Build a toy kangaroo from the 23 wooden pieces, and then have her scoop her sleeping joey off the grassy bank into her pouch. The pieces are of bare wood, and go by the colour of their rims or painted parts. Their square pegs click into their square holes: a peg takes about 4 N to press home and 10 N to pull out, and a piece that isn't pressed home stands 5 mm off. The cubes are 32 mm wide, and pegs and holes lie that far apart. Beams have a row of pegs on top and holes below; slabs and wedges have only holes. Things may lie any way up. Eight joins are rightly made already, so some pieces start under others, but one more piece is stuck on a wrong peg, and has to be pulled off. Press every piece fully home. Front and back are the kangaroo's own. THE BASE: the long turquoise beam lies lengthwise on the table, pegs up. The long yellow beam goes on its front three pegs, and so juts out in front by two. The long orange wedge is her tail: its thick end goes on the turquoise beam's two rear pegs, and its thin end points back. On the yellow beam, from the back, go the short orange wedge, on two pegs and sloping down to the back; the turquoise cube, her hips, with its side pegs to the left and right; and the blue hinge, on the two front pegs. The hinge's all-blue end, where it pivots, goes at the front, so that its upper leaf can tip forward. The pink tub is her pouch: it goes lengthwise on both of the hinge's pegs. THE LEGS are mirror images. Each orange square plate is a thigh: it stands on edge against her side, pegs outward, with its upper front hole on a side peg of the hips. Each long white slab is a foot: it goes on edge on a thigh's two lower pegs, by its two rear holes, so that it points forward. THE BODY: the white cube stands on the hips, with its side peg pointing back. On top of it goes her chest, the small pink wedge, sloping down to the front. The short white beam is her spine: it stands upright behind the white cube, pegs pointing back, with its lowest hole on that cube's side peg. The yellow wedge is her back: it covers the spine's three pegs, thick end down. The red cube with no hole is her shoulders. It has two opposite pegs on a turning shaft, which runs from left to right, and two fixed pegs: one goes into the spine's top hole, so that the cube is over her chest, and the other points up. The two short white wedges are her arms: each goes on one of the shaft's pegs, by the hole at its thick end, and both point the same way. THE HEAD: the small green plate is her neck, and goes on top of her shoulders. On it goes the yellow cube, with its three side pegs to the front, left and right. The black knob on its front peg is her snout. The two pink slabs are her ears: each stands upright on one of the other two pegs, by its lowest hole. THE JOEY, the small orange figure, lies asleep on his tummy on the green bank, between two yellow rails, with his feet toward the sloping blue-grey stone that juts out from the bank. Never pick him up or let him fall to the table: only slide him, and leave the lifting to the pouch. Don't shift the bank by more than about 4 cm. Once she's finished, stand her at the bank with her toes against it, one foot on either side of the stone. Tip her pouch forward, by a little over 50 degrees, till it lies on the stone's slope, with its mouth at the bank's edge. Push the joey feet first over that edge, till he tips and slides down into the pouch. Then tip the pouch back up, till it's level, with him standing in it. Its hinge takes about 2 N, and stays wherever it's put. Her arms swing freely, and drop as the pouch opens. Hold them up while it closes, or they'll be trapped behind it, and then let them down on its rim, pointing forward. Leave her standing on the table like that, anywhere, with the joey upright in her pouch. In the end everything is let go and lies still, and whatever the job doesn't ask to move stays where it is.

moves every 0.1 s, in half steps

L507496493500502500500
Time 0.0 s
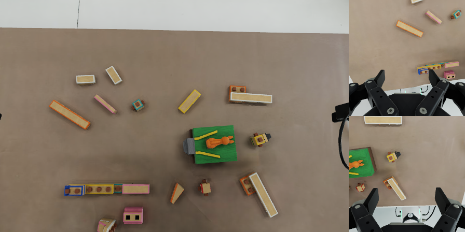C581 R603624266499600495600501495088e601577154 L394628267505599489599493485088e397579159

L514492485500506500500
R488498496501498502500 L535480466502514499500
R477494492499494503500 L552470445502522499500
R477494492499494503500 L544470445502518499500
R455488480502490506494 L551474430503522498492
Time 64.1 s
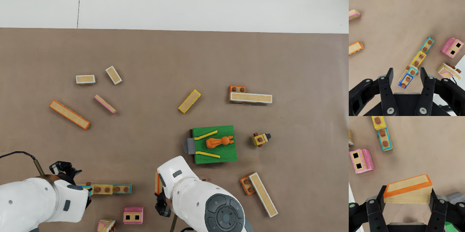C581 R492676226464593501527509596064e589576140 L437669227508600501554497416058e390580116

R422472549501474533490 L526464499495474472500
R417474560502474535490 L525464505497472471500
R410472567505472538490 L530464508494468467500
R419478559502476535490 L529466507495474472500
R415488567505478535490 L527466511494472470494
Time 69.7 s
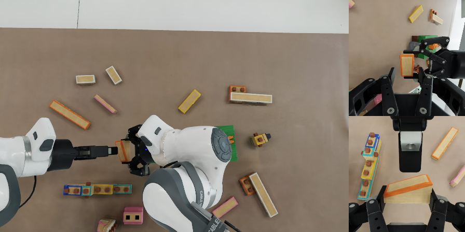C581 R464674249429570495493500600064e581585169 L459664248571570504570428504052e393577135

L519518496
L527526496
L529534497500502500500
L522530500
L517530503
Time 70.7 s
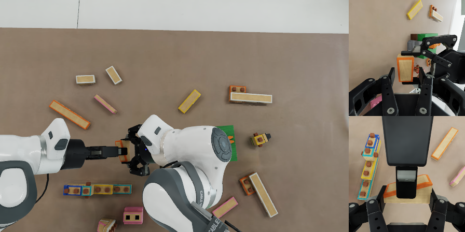C581 R464674249429570495493500600064e581585169 L465668247573569502568427503052e395577139

L512520504
L509516503
L507514503
L504512502
L504512502
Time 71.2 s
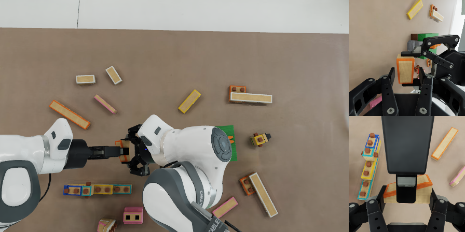C581 R464674249429570495493500600064e581585169 L466669247573569502569427503052e395577140

L502512503
L503510501
L502508499
L501504497
hold
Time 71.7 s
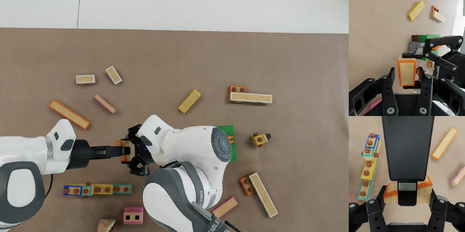C581 R464674249429570495493500600064e581585169 L466671248572570504569428503052e396577140

hold
L500498500500500500460
L500498500500500500460
L500498500500500500460
L498498501500500500467
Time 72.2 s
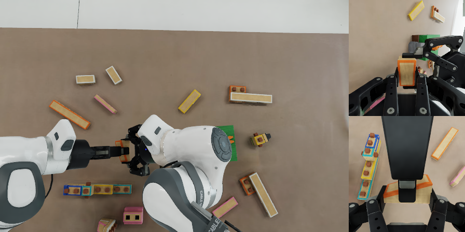C581 R464674249429570495493500600064e581585169 L466671248572569504569428503032e396577140

L497498499500500500468
L497498499500500500468
L497498499500500500468
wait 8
R498504501500500500516
R500506500500500500516
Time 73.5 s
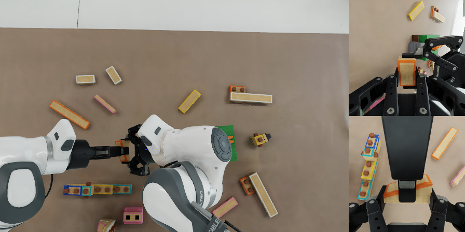C581 R464674249429570495493500600065e581585169 L466671248572569504569428503032e396577140

R506500501500500500516
R511494502500500500513
R528474502
R544456501501500497500
R565438496501500494500
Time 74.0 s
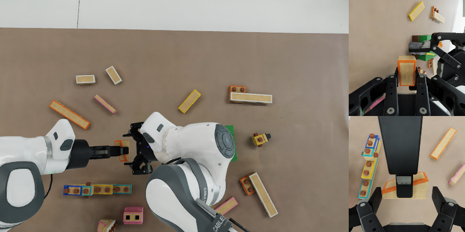C581 R466672251428570494493501600080e582584168 L466671248572569504569428504032e395577140

R581426490502500489500
R583428483504500485500
R596442477506500477500
R607458472505502472500
R612470471506502469500
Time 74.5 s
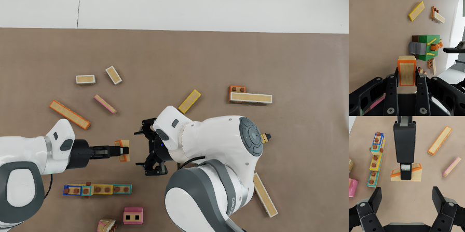C581 R477659251433574494492501600080e586580160 L466671248572569504569428503032e395577140

R620486473504502468500 L498496494497498502490
R624498472504502468500 L495494489495494503490
R604506474506502474500 L495494489493494505490
R586514477505502479500 L486490476487488509490
R572518477505502482500 L477486463480480516490
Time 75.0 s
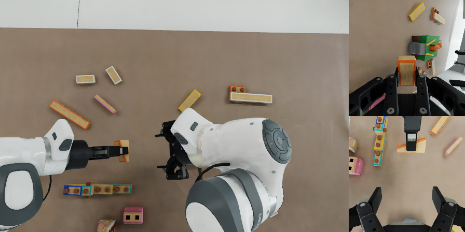C581 R492658249443582494492502600080e589577152 L466670247571571504570429508032e395577138

R555516481504502485500 L467484450473472521490
R545512484504502488500 L462480441470466523490
R536506485505502489500 L461488440470464523490
R531502486506502491500 L460498442468462524490
R530502487506502491500 L464512447469460526490
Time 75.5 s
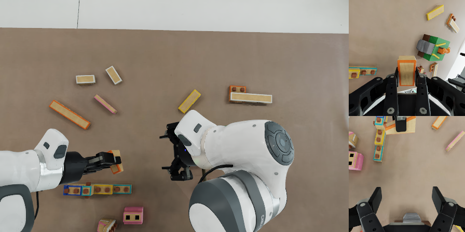C581 R494660248444583494492502600080e590577151 L461666239560580504574442534032e394577128

R530502487504502492500 L465520453469458526490
R526500489504502492500 L469522458472458527490
R519498492504502495500 L469524458474458525490
R509498496 L467522460475456527490
L467522460478456528490
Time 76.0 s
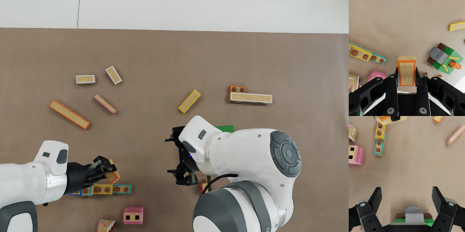C581 R498659246448585496493500600080e591576147 L457670233547588503569461561032e395578121

R498502504 L466520458478454528490
R497504507 L466518458481454528490
R496504508 L466518458482454527490
R495502506 L464518459483452529490
R495502506 L464524459485452527490
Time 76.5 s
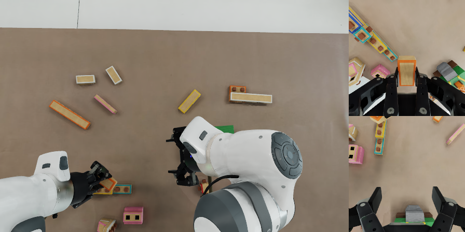C581 R499659246448585497493500600080e591576146 L453673227533595503554479582032e399580115

R495502506 L464530459486452529490
R493502505 L464542462488452528490
R493504505 L464550462489450530490
R493504505 L464558462491450528490
R493504505 L465562463493450529490
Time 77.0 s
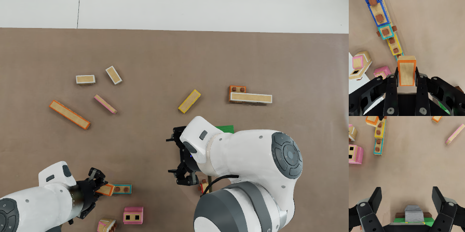C581 R499659247448585497494500600080e591576147 L449681220517599501529494595032e404581111

R494502502 L466564468496452529490
R494500502 L466564472499454527490
R494498502 L474544484502468520490
R494496502 L477540492504476517490
R494496502 L481536496505482514490
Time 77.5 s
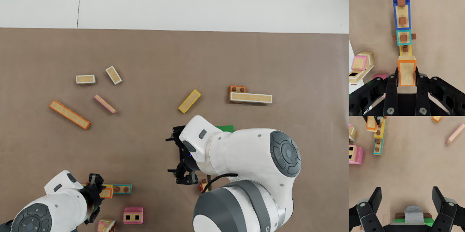C581 R498660247447585497494500600080e590576147 L446692215505600500508500600032e408582110

R496498501 L483536497504486512490
L486536500504490509490
L490532502503494508490
L492528506502496506490
L496528505
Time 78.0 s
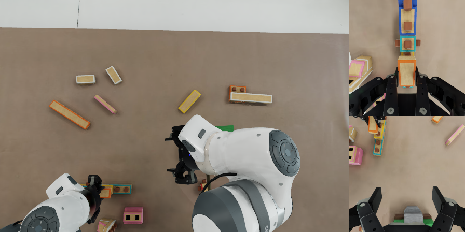C581 R498660247447585497494500600080e590576148 L443697214502600501504499600032e409583109

L500522507
L500524507
L500526507
L500524507
L501524509
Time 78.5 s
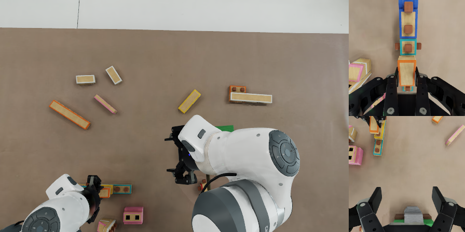C581 R498660247447585497493500600080e590576148 L442699214501600502504498600032e409583110

L503520508
L506518508
L506516508
L506514508
L506514508
L506514508
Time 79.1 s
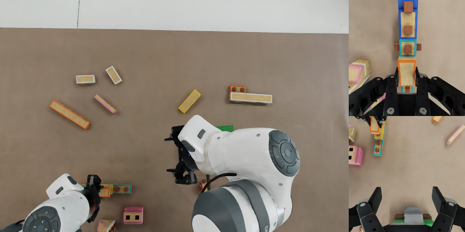C581 R498660247447585497493500600080e590576148 L442700214501600502504498600032e410582111

L505512507
L505508504
L505502504
L505498504
L505494504
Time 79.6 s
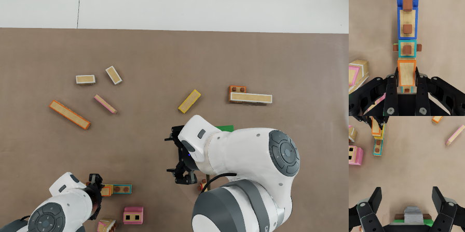C581 R498660247447585497493500600080e590576148 L442702215500600501503499600032e410581114

L503494505
L501494502
hold
hold
hold
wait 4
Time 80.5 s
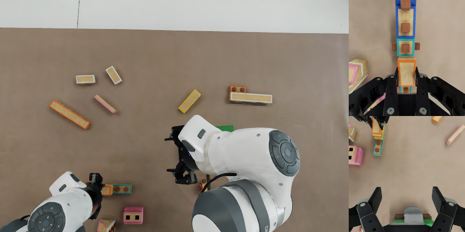C581 R498660247447585497493500600080e590576148 L442701215500600501503499600032e410581114

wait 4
L497500499
L496502498501502497490
L496504498
L496506498
L496506498
L496506498
L496506498
L496506498
L496506498
L496506498
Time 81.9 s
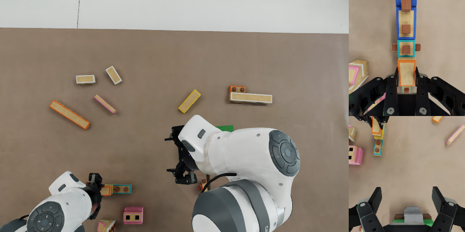C581 R498660247447585497493500600080e590576148 L442702215500600501504499600032e410581114

L499504498
hold
L504502499
L504502499
L506500498
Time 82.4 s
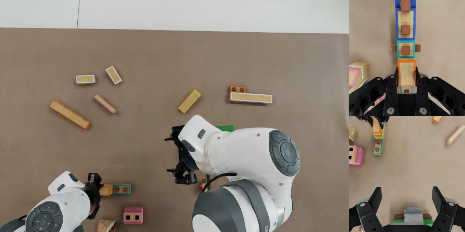C581 R498660247447585496493500600080e590576148 L441702215501600501504499600032e410581114

L506500498
L506500498
L505500497
L503500498
hold
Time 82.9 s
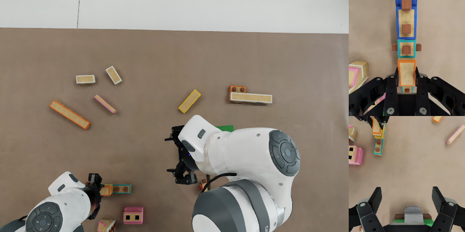C581 R498660247447585496493500600080e590576148 L442702215501600501504499600032e409581114

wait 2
L501500502
L500502500
L500504500
L500506500
L502508499
L502512499
L502516499
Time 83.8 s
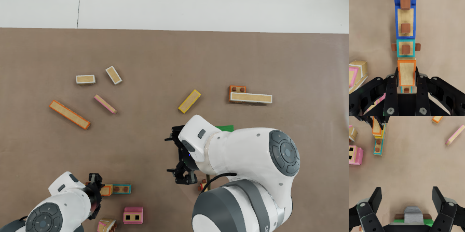C581 R498660247447585496493500600080e590576148 L442702215502600502504498600032e409581114

L501516497
L501516497
L499516496
L499516496
L499516496
L499516496
L499516496
L499516496
L499512491
L496508488
L495506486
L495506482496500501490
L495506482
L494506480
L492506479494500502490
L493506476494500502490
L493506476494500502490
L492506474494500502490
L494508477495500503490
L496510483
L495510489
L497512495497500502490
L498512497
L498512497
L498512497
L498512497
L498512497
L498512497
L498512497
L498512497
L498512497
L494510492
L492506488
L490506485
L489506484
L487506482
L486506480
L486506480495500503490
L485506479495500503490
L487508482
L490508485
L493510490
L497512495497500502490
L498512497
L498512497
L498512497
L498512497
L498512497
L498512497
L498512497
L498512497
L498512497
L493510493
L489506491
L488504489
L485502486
L483502485
L481502484
L480502482
L477502482495498503490
L476502480495498503490
L476502480495498503490
L481506484
L485508486
L486508487
L490510492
L495512496497500502490
L498512497
L498512497
L498512497
L498512497
L498512497
L498512497
L498512497
L498512497
L498512497
L499504498
L499496498498500501490
L498486497
L498476494
L498482494
L498486494
L498486494
L498486494
L498486494
L498486494
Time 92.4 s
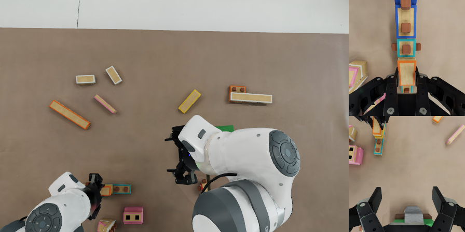C581 R498660247447585496493500600080e590576148 L442702215502600502504498600032e409581114

L498486494
L498486497
L499486498
L498486501
L498486504
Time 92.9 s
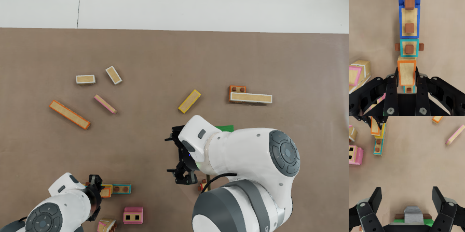C581 R498660247447585496493500600080e590576148 L442702214502600500504500600032e409581113

L499488506
L499492506
L499496506
hold
hold
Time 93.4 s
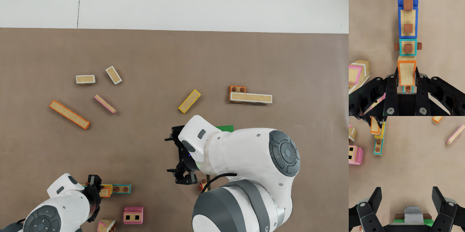C581 R498660247447585496493500600080e590576148 L442700214501600501504498600032e409582111

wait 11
L502506499
L500508500
L500510500
L500512500
L500512500
L500514500
L500512500
L500512500
L500512500
L500512500
L500512500
L501510502
L501506502
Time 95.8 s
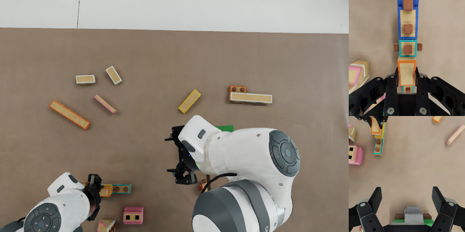C581 R498660247447585496493500600080e590576148 L442702214502600501504499600032e409581113

hold
hold
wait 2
L497500499
L497502499
L497504499
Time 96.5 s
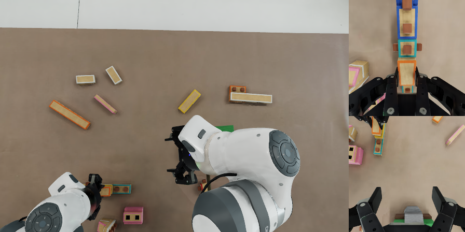C581 R498660247447585496493500600080e590576148 L442702215502600501504499600032e409581113

L499504498
L499504498
L499506498
L499510498
L501514497
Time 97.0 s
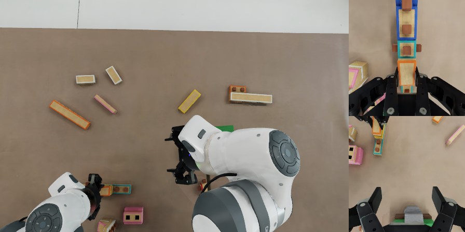C581 R498660247447585496493500600080e590576148 L441703215501600502504498600032e409581113

L501512497
L501510497
L502506499
L502504499
L502504499
L502504499
L502504499
L502504499
L502502499
L501508497497500499490
L499512496
L498518494496500501490
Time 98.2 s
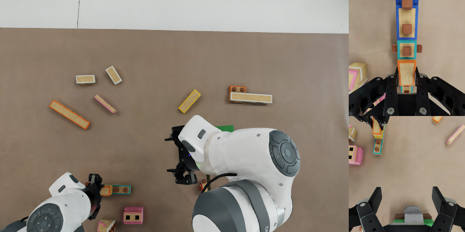C581 R498660247447585496493500600080e590576148 L441704215501600502504498600032e410581114

L497524492
L498528490494500502490
L495534486494500502490
L494536485492500503490
L491538484492500503490
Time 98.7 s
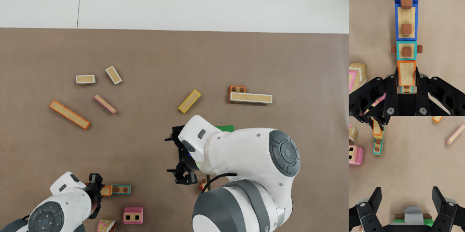C581 R498660247447585496493500600080e590576148 L441705215502600501504499600032e410581115

L491540484492500503490
L491540484492500503490
L491540484492500503490
L491540484492500503490
L494530487494500502490
L497520492497500502490
L499508498
L501498502500500500490
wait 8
L499488503
L497478507
L497478507500500500516
L497480507500500500516
L499480506500500500516
L501480504500502500510
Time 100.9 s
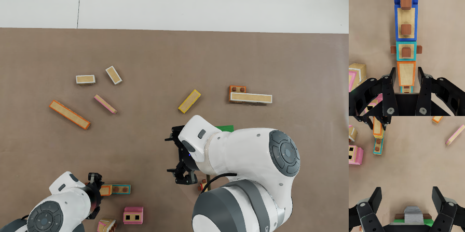C581 R498660247447585496493500600080e590576148 L441705215501600501503499600048e410581115

L501480504
L502480503
L501480502
L498484501
L496488498
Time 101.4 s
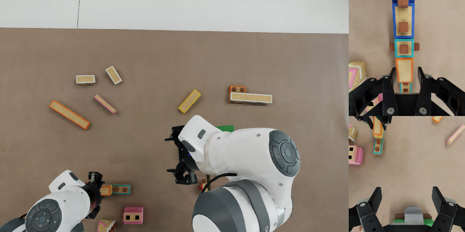C581 R498660247447585496493500600080e590576148 L442703216503600500504500600048e410581115

L493494497
L493496497
L493492497
L494490495
R500488500 L494474495
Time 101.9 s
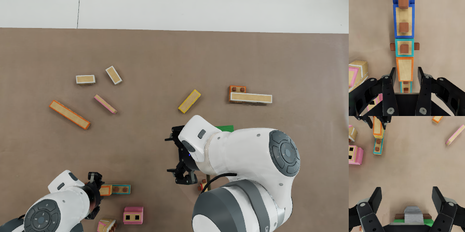C581 R498660247447585496493500600080e590576147 L442702215502600500504500600048e410581114

R500476500 L495460496
R490458490499500498500 L492434503
R480442478498502494500 L491416508
R463444457498504490489 L487404516
R450454442497504482489 L482402523
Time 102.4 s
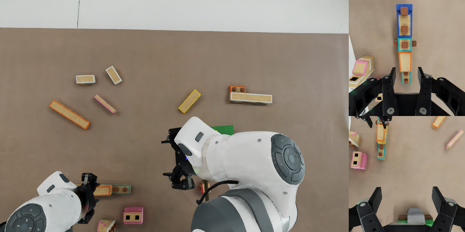C581 R494653244448585497495501600075e590576145 L441689216503600500504500600048e409583108

R449472440499504481489 L480416524
R444486437500504478500 L476422529
R445496438500504478500 L474426530
R441500436498504477500 L472422534
R456500455499502481500 L478444528
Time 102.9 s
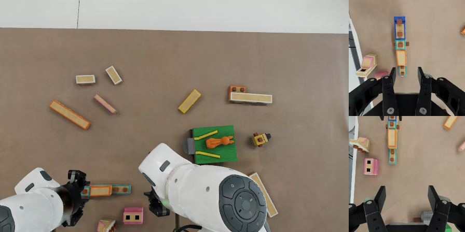C581 R484650231457590497498502600069e589576142 L438673220503600501504499600048e409584105

R452498455499504481500 L472444527
R449500455499504481500 L467442526
R437502448500506478500 L459434529
R444502461499502484500 L467448526
R437504461499502484494 L458450524
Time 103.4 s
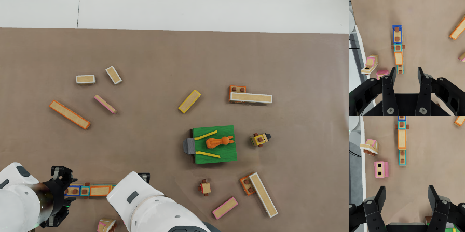C581 R476649219467594499502502600069e587576141 L433661223503600501504499600048e409584106

R435506462499502484494 L450450523
R425506455498504480494 L439444525
R436504467497504485500 L450458523
R431504463497504485500 L445466516
R431504463497504485500 L439476511
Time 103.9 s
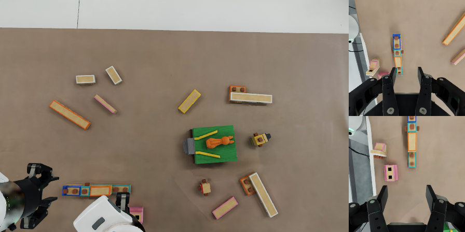C581 R467650209476597499505502600063e584577145 L425652226503600501504499600048e409584106

R422504454497504482500 L430478507500500507500
R433504466498504487500 L443484506
R427504465498504487500 L446494499
R426504464499504484500 L447502493
R419504454499506481500 L442510489
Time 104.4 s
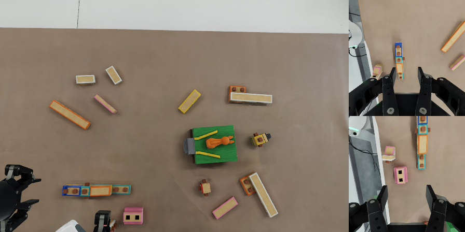C581 R458649199486599500508501600063e578580152 L416648225502600501504499600048e409584105

R427506465498504487500 L451512493
R423512466498504487500 L457520491
R423520466498506487500 L463524489
R424522465500506486500 L468526488
R426546466498506487500 L473524492
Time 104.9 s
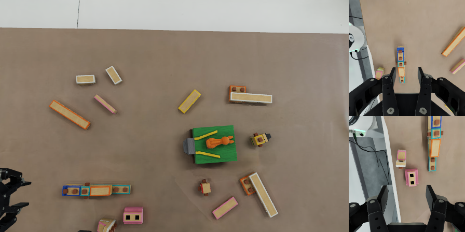C581 R449650188495600500510501599063e568586159 L410648223503600501504499600048e409585104

R433568474499506488500 L479522495
R446568489499506491500 L483520500
R461582503501504494500 L486518500
R471590511 L485518503
R476600514 L485518503
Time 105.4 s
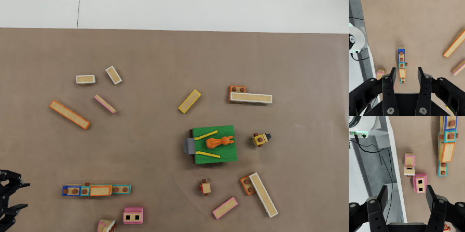C581 R443662184500600498512502599063e561591163 L409649222502600500504500600048e409585103

R479582515 L488516504
R482590513 L492510506
R484594511 L496506505
R484606511506502501500 L499502503
R484588509 L501500502
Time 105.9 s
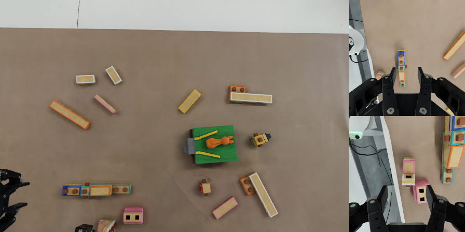C581 R443676185500600497513503599063e559593165 L408651222501600501504499600048e409585103

R484592509
R481594508
R481596508506500501500
R483588507506500501500
R482578505
